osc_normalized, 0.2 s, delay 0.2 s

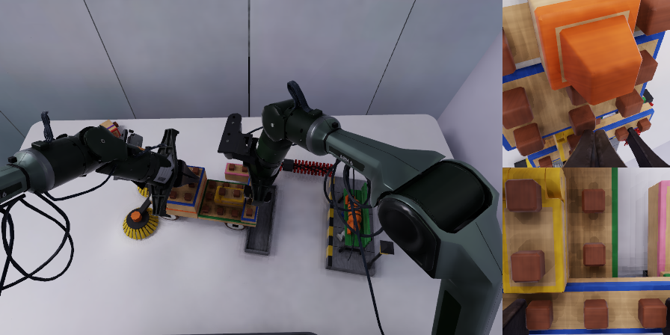R 355 -48 106, 4 20 -98, 98 -17 0, 77. L 344 84 149, 27 -53 -81, 92 -11 38, 0. Camera 2 -33 704, 55 -1 -83, -2 -100 0

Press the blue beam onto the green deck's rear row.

[0.009, -0.002, -0.010, 0.013, 0.027, -0.004, 0.27, -0.004, -0.004, 0.000, 0.000, 0.000, 0.000, 0.99]
